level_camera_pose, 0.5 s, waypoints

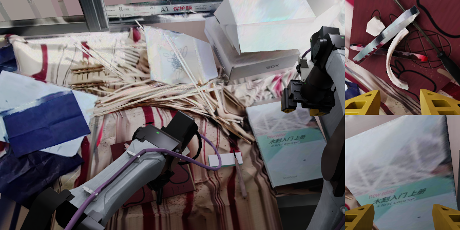R 337 758 430, 0 100 -1, 99 0 -12, 54. L -64 777 274, -24 95 22, 61 32 -73, 35. Camera 864, 0 88 48, 100 0 0
R584690357500600499599500488054 L484694318476595522561532427035

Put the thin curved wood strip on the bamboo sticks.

R584690357500600499599500488055 L475693320476593528582535454036
